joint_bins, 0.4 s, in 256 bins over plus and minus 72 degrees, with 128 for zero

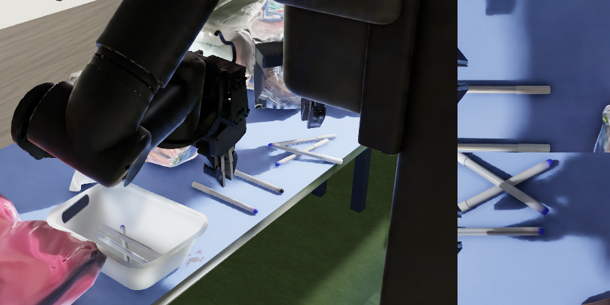R joints -18 -63 64 -131 -80 72 -44, 168 -239 59, 10 -2 -100, 81 -58 9, 21. L joints -9 47 -67 -129 108 18 74, 158 60 76, 8 -19 -98, -1 -98 19, 16. Camera -499 881 724, 53 -68 -50, -79 -62 0

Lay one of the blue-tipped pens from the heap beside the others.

123 137 134 144 141 129 148 54 129 143 133 118 135 126 130 36
